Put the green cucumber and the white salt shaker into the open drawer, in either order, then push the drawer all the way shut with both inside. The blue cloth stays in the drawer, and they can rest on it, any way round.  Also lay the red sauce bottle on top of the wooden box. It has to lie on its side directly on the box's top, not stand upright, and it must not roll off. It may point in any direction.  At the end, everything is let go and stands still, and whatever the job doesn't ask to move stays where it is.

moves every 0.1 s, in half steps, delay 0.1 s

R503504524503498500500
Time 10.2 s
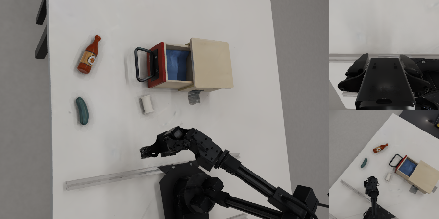C558 R591667251496598480401494491056

R505508544503496497500
R509510560505494497500
R512514566507494495500
R512514560505496497500
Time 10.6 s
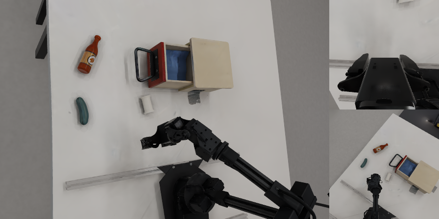C558 R592668259497599484401495485056

R509514552505498497500
R508512541504500498500
R506508524
R506508518500500497500
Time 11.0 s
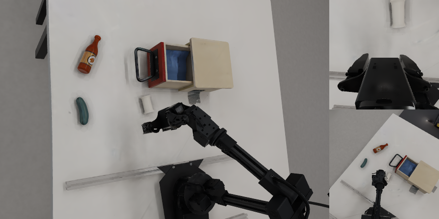C558 R593669268498599489402496482056

R504510520500498497500
R503508521501498498500
R503508518
R504508517501500498500
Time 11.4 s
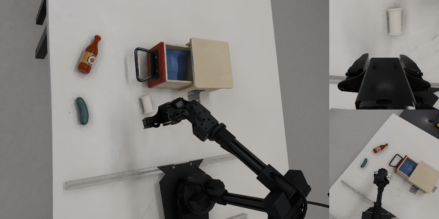C558 R594670272499600491402497480056

R503508515
R503506515500500497500
R502506513
R502506507
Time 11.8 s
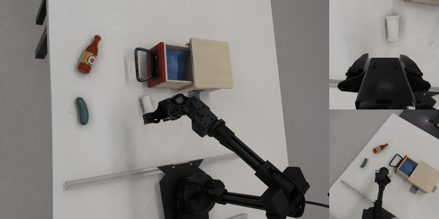C558 R594671275499600492402498480056

R500504503
R502504501
hold
hold
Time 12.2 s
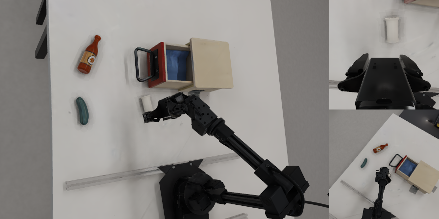C558 R594671275499600492402498480056

hold
hold
hold
hold
hold
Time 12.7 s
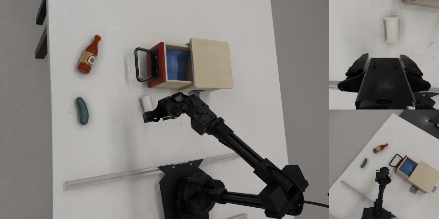C558 R594671276500600492402498480056

R505508525504496501500
R508516549507492501500
R511530562510492501500
R512538557508492499500
R511552527504496498500
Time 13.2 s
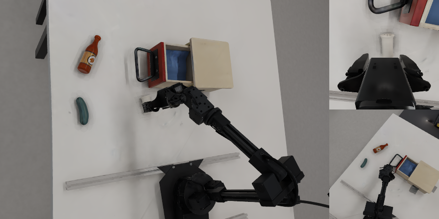C558 R595674283500600497403499475056

R507560501
R503552490498498499486
R505544488497498497486
R505526491498500499461
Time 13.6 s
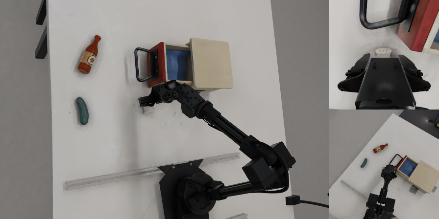C558 R596683289499600502404500472047

R503512490497500500468
R501504493497500500481
R502504494498500499486
R502504494498502499486
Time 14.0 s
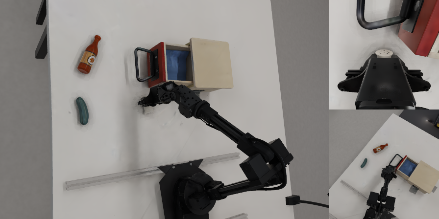C558 R596685289499600502404500472026

R501502493498502499486
R498480499
R497460503
R496436505
R497418503
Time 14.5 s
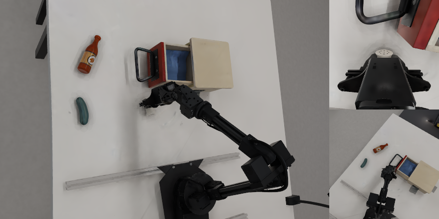C558 R597683287501600498404501472026

R495442506
R495474506
R497490503
R497494503
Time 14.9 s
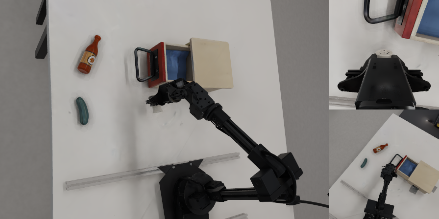C558 R597674288500600500404501472026

R496494502
R499496502
R499498502
hold
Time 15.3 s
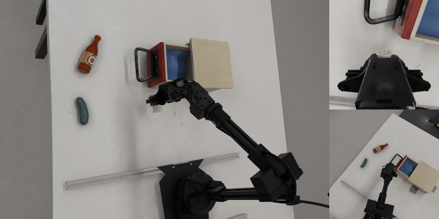C558 R597674288501600500404501472026

hold
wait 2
R500482500502484501490
R502466501500468503490
R502458507502462501490
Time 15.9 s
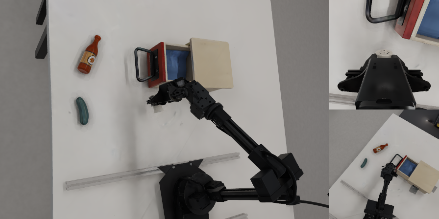C558 R597672287501600499406501465026

R504456511502464501490
R508460515502466501490
R511462518502466501490
R516472521502466501490
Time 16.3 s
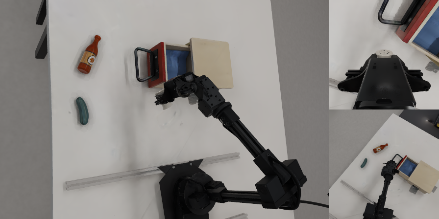C558 R597664289501600500420501440026

R518480526502466501490
R522484529502466501490
R521484531500466500490
R524488534500466500490
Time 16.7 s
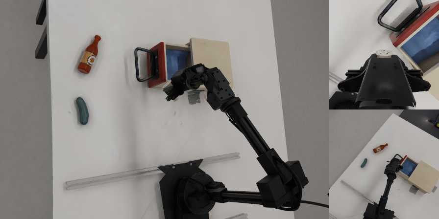C558 R600659294501600502439502421026

R526494535499466502490
R526498535497466500490
R526498535498466499490
R524502534500466500490
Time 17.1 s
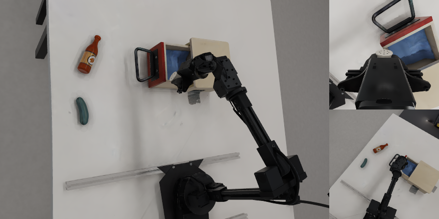C558 R604657299501600502459503409026

R526502535499466502490
R527504536500466500490
R526510535498468499490
R523518532497466500490
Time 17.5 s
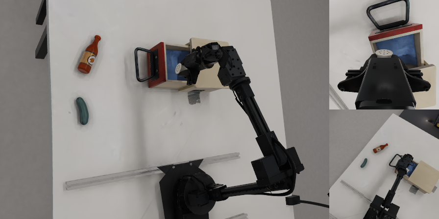C558 R609656307501600503488503401026

R518526531497466500490
R515542516498480499490
R509550502500492500490
R504548495
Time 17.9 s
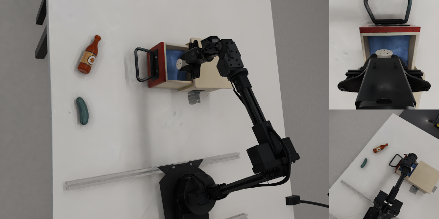C558 R612661311501600503507503400026

R502536494
R504530495
R504528498
R504530498
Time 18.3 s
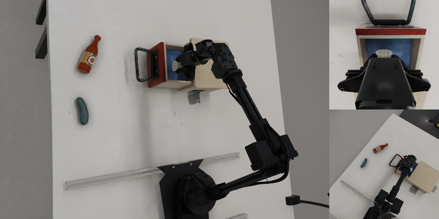C558 R612666311501600503508503400026

R504526498
R503524497
R503522497
R504524498
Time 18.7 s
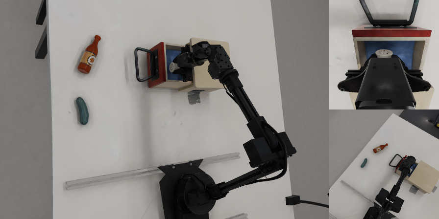C558 R612670311501600503508503400026

R504522498
R504516495
R503508497
R503506497
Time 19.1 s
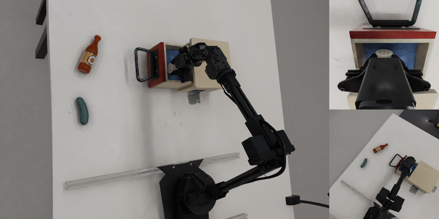C558 R612672311501600503508503400026

R503506500
R503506500
R504504498
R501504498
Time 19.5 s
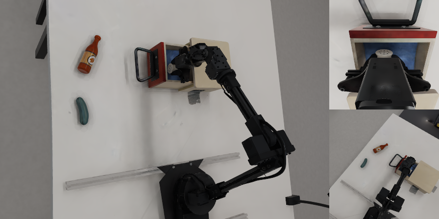C558 R613673311501600503508503400026

hold
hold
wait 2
R500500500500500500514
R500500500500500500510
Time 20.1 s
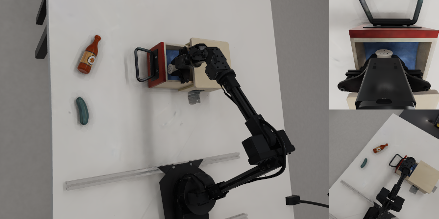C558 R613673311501600503508503400027

R500500500500500500507
hold
hold
hold
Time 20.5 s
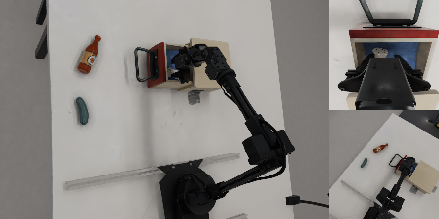C558 R613673311501600503508503400036

R500470500
R499440502
R491424498500508500500
R483416499504516501500
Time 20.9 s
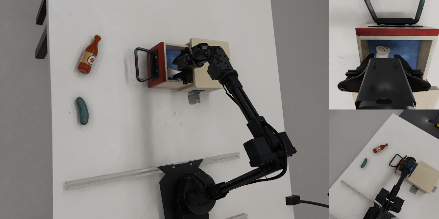C558 R613671310502600500508500400036

R463442485503526500520
R447466473502532501520
R430486465500530500512
R426494463500532500500
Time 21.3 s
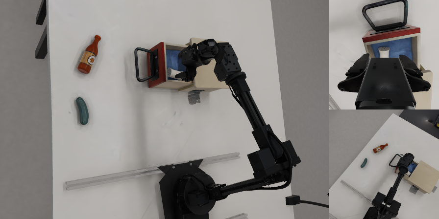C558 R607659308501600503487503401055

R429504460498530499500
R432510463500530500500
R432514463500530500500
R433516464500530500500
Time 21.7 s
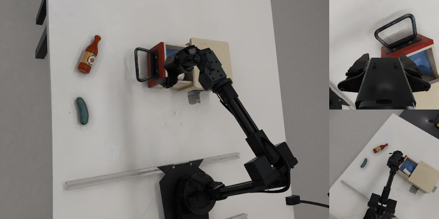C558 R596660302501600501465502406055

R433518462500530500500
R433518462500530500500
R432516463499530502500
R430518465498530499500
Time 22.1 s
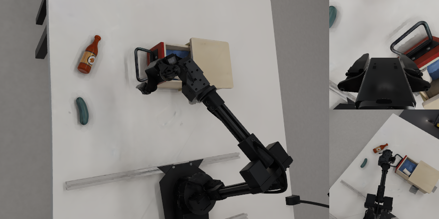C558 R582663296500600502440502420055

R433518464498532499500
R432518463500530500500
R433518464500530500500
R430518465500532500500
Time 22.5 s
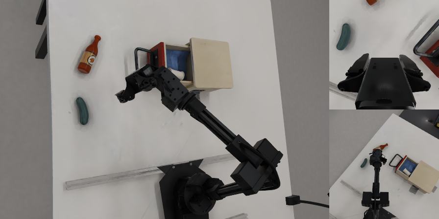C558 R571668289501600499422500437055

R453510478502518501500
R458510478502512501500
R459510481502520501500
R456512478502520501500
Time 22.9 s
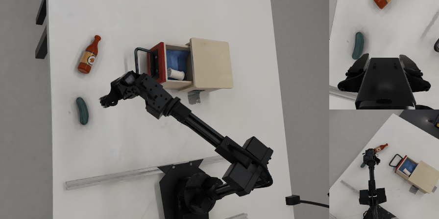C558 R563670285501600499413500451055

R469506484502510501500
R473504488500508500500
R474504491502512501500
R475508489500510500500
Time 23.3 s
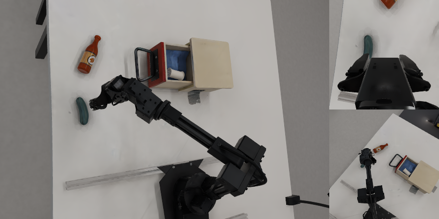C558 R559672283500600499409500458055

R476506488502508501500
R478504489502506501500
R479502490502506501500
R479504490502508501500
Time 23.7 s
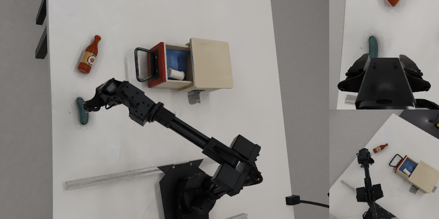C558 R555674281500600499406500465055

R481502492502508501500
R485500496
R487498497
R491496498
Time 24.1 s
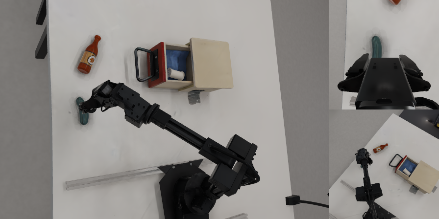C558 R554675280500600499405500468055

R491496498
R491496498
R493496499
R494496498
hold
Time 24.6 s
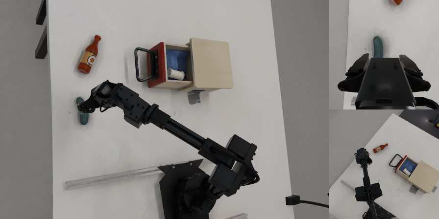C558 R553675280500600499405500469055

hold
hold
hold
R488516492500508500500
R478532486500518500500
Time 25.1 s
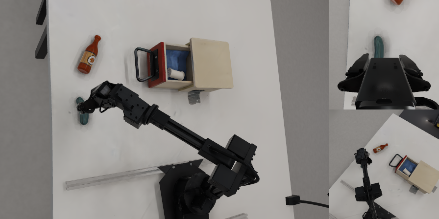C558 R552675280500600499404499470055

R486550486498510499500
R498558490
R504550495498500499484
R507542498498502499484
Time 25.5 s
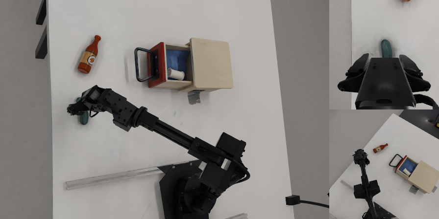C558 R548682279497600501403498476052

R508526496498502496460
R508514496498500496468
R508506496498498499482
R507506498497500497489
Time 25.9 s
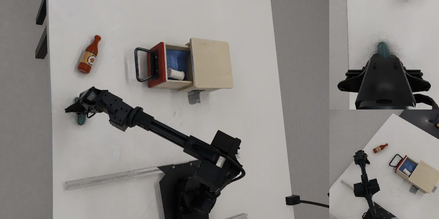C558 R548686279498600501403498477020

R507506495497500497490
R505504497498500499490
R504488498
R503470500
R502442501
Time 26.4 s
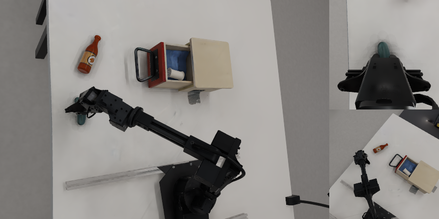C558 R549685279498600501403498477020

R499420502
R497444503
R495472503
R497490500
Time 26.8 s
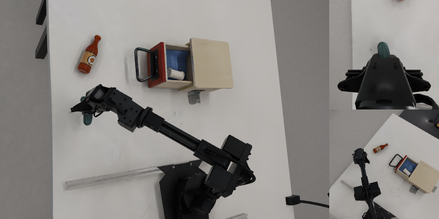C558 R550676278499600500403499477020

R497494500
R497496500
R499496502
R499494502
hold
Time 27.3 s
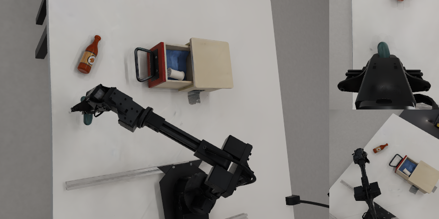C558 R550676278499600500403499477020

hold
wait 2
R522492514500490500490
R543488526500482500490
R558482536500478500490
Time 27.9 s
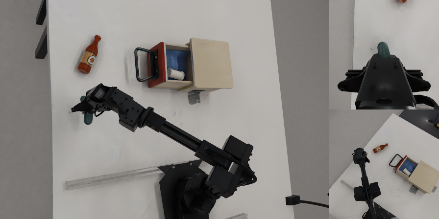C558 R550674279498600501404499471020

R569482543498480499490
R569482543498480499490
R567482541500478500490
R567482538500478500490
